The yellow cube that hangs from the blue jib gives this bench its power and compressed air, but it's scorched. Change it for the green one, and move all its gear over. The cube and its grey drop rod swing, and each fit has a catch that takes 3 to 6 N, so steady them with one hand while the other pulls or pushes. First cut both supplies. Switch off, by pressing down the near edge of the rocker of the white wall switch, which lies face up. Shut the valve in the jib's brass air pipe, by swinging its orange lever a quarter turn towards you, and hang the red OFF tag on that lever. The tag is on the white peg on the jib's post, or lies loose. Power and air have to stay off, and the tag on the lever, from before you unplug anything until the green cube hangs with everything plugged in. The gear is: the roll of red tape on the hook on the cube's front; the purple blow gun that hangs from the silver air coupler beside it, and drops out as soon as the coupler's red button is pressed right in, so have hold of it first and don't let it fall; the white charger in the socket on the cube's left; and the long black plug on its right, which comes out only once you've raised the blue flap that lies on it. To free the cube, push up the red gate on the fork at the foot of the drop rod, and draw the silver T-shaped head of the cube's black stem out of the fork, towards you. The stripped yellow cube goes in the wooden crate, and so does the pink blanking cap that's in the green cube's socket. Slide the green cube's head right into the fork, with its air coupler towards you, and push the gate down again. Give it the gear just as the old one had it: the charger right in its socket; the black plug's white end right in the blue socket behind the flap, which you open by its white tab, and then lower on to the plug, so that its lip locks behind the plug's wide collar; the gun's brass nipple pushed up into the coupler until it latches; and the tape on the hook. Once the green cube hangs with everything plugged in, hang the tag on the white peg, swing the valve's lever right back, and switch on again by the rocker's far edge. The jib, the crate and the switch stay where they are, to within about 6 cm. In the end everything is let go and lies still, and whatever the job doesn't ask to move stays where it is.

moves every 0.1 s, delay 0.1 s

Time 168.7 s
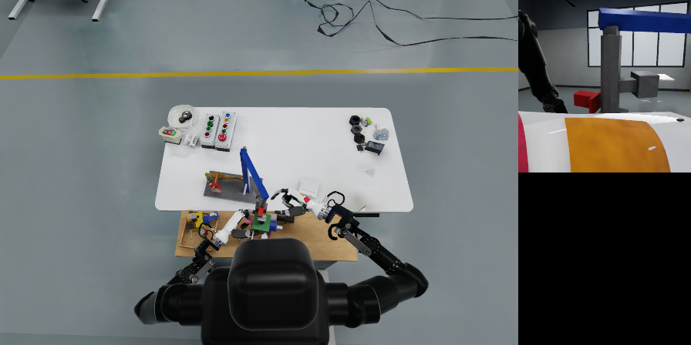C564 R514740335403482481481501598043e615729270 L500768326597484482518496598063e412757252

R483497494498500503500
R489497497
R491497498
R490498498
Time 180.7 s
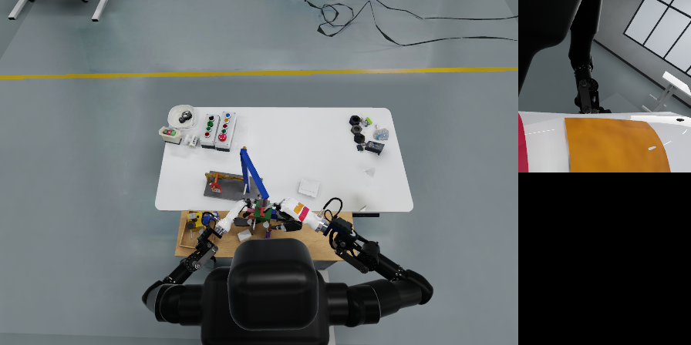C564 R509734320409512461461451578051e617728265 L502769337597484482518497598063e416759261

R499507501
R499506501
R499503501
hold
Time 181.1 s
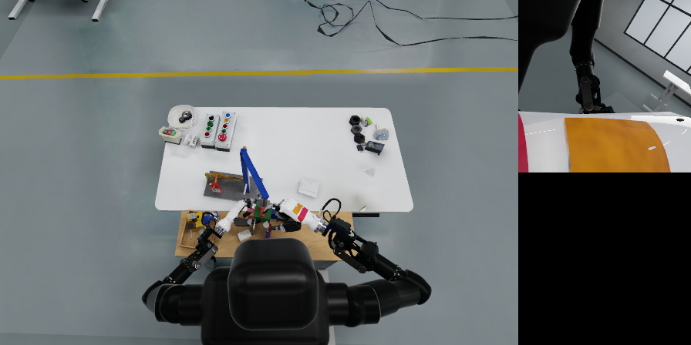C564 R509736320409512461461451578051e616729265 L502769337597484482518497598063e416759261

hold
hold
R500503500
R500505500
R501507500
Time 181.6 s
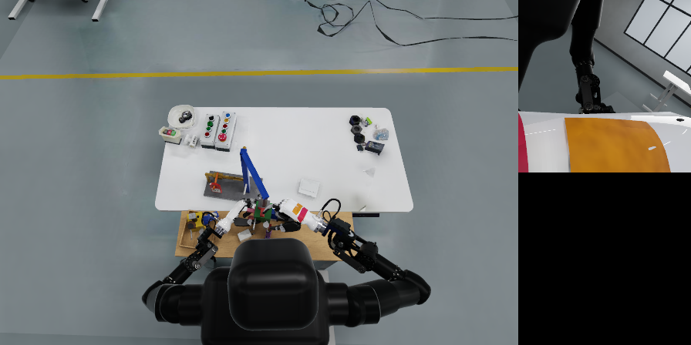C564 R509737320409512461461451578051e616730265 L502769337597484482518497598063e416759261

R501507500
R500508500
R500508500
R500507500
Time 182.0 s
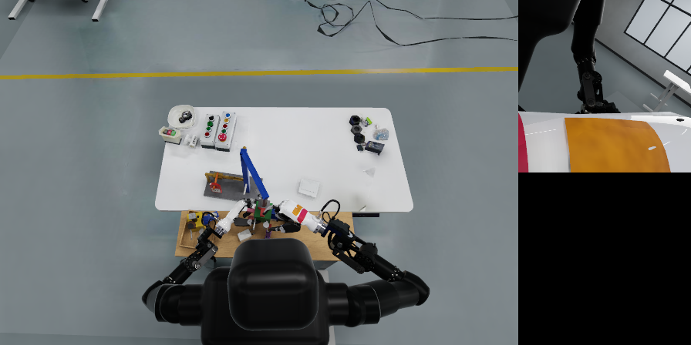C564 R509740320409512461461451578051e616731264 L502769337597484482518497598063e416759261

R500507500
R500507500
R500507500
R500507500
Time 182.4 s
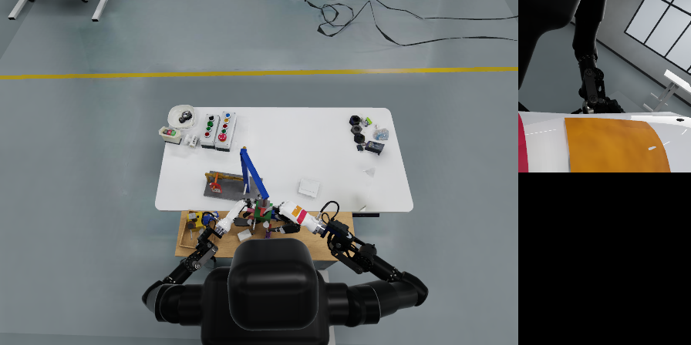C564 R509742320409512461461451578051e615732264 L502769337597484482518497598063e416759261

R500507500
R500506500
R500507500
R500508499
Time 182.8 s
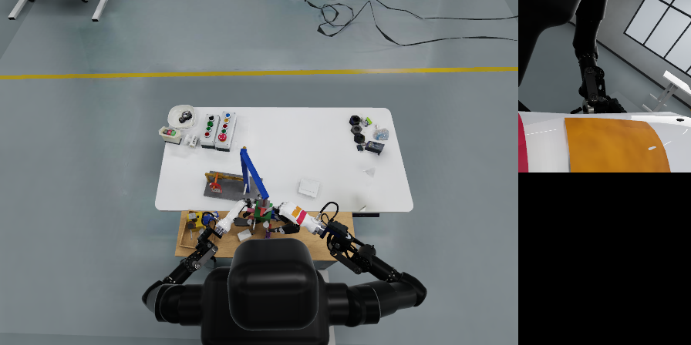C564 R509744321408511461461449577051e614733264 L502769337597484482518497598063e416759261

R501509499
R500500500500500500500
hold
R501500500
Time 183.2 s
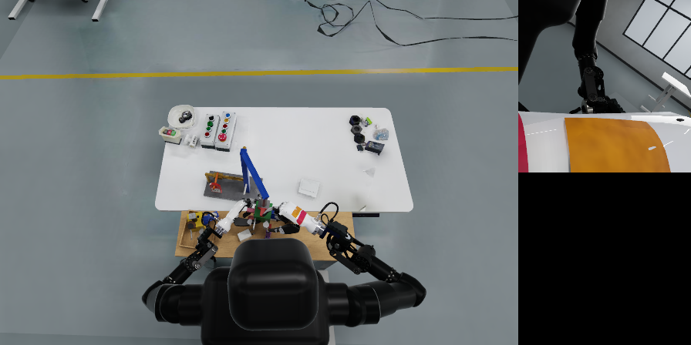C564 R509744321408511461461449577051e615732264 L502769337597484482518497598063e416759261

hold
R502488499
R503475498
R502481498
R501494499
hold
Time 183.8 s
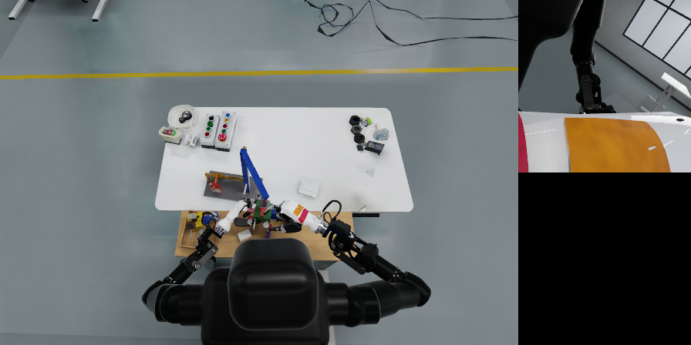C564 R510738320408511462461449577051e617729263 L502769337597484482518497598063e416759261

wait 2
R514505503496503502496
R527511506491506504500
R529515507490507503500
R530514506491507503494
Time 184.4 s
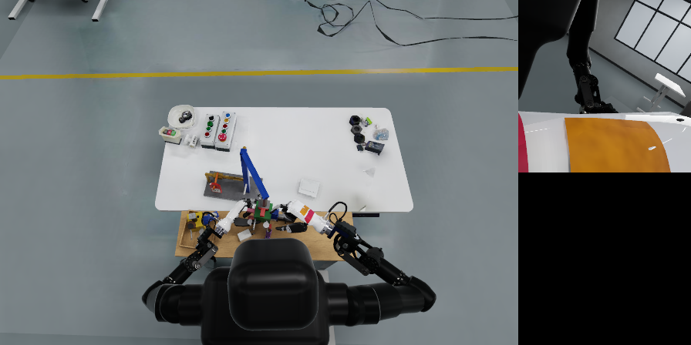C564 R518740322406504466468455584051e619727259 L502769337597484482518497598063e416759261

R532514506490508504495
R529515506491507503500
R528517507490507503494
R529520509488508504494
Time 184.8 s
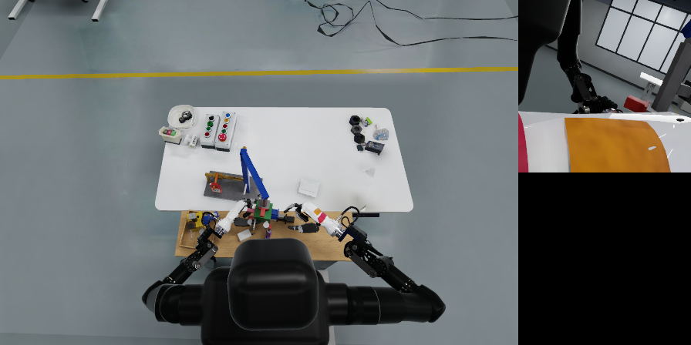C564 R528745324403495475478464591045e621724253 L502769337597484482518497598063e416759261

R522517507491506502500
R506521508492506502500
R494528511490506503500
R491530511490506504500
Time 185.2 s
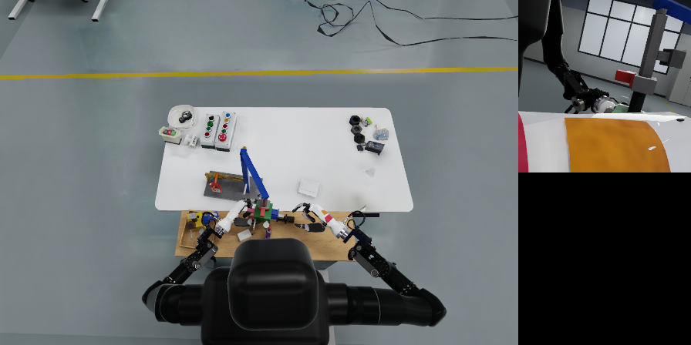C564 R534754328402489486488477597040e620725251 L502769337597484482518497598063e416759261

R491527512491506503494
R492525511492505503494
R493520509493504503500
R494517507494504502500
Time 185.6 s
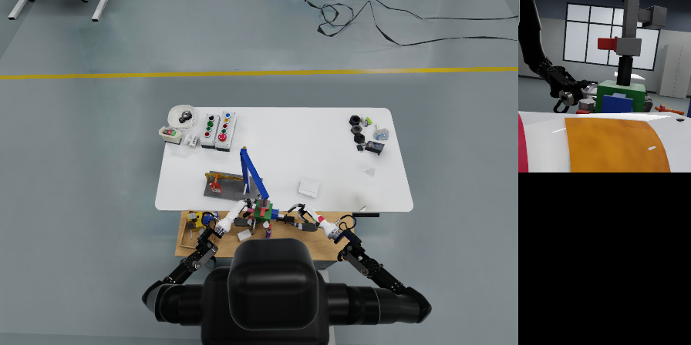C564 R531766333401483496497491600034e615734253 L502769337597484482518497598063e416759261

R495511505496503501500
R493504503
R491500501
R490498500
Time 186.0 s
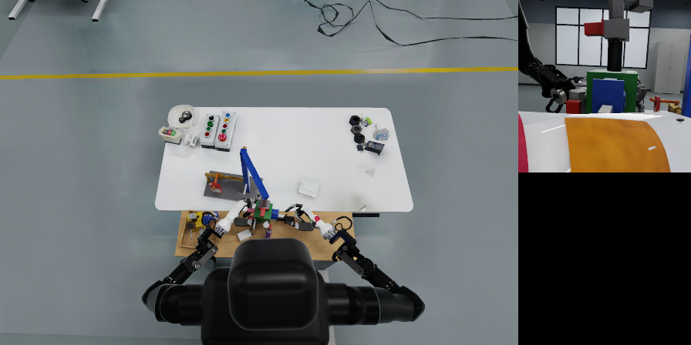C564 R528769334402483500500495600034e613737254 L502769337597484482518497598063e416759261

R494498500
R495498500
R493499500
R492498500
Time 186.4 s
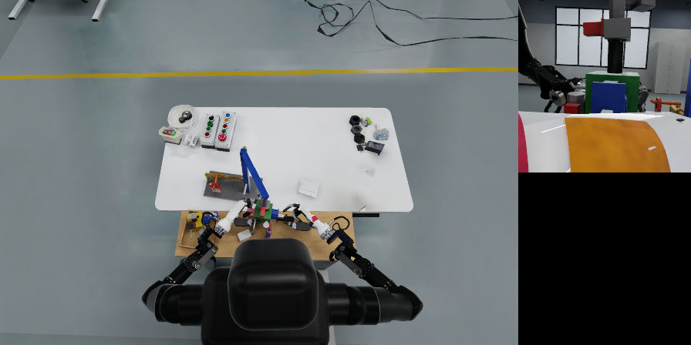C564 R526768334402483500500495600034e612738254 L502769337597484482518497598063e416759261

R492498500
R495499500
R497499499501500501468
R499500500501500500468
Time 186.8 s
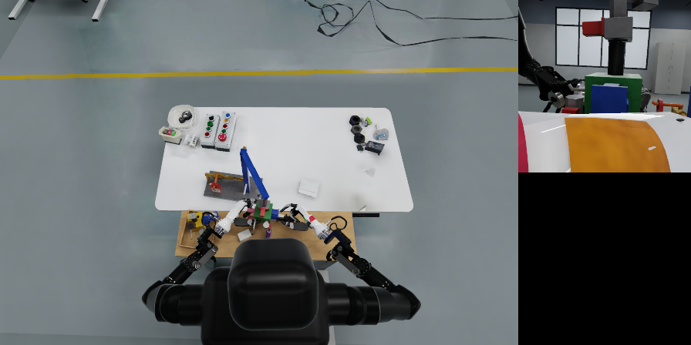C564 R524768334402482499500495600012e611738255 L502769337597484482518497598063e416759261

R500501500500500500493
R500501499500500500493
R500501499500500500493
R500500500
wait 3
R507495498498499495493
R515489496497499490493
R515480497498499488493
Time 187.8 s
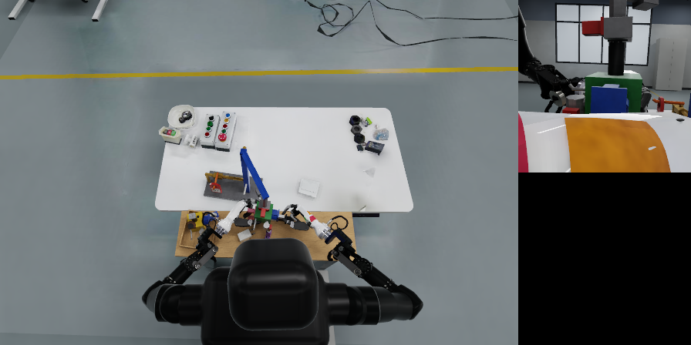C564 R525767333401487499499497600012e613736255 L503769337597484481519497598063e416759261

R512474500499500488492 L497500503
R504471502500500488492 L497500503
R498469503501500489492 L497500503
R489469505501500490492 L497500503
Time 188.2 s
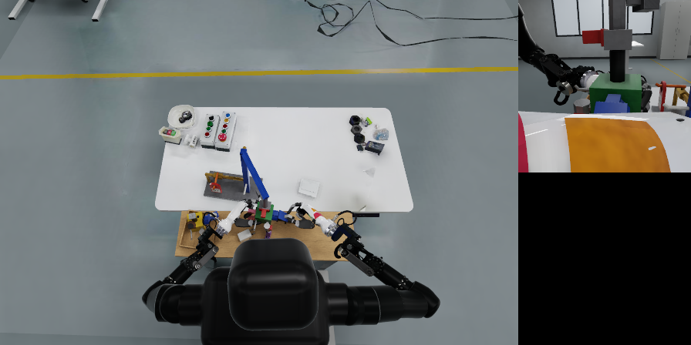C564 R529759332400508499499503600013e619726259 L503768336597483480519497598063e416759261

R483470506501500490492 L497500503
R486476504502499495492 L498500502
R491484502504498501492
R496490501503499502492
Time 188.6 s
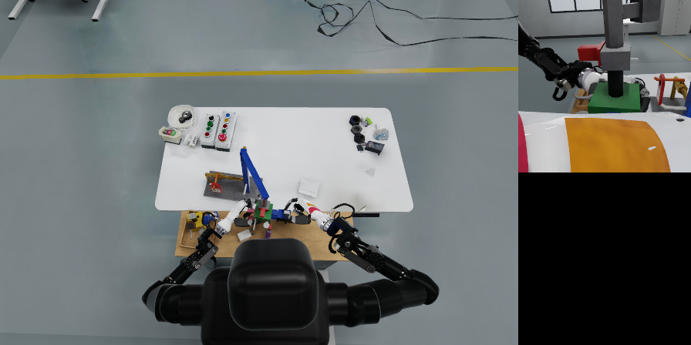C564 R525753333402518499499503600013e619724265 L502769337597484481519497598063e416759261

R498493501
R498493501
R498493501
R498493502
R498493502
R496492502
R493491502502500500492
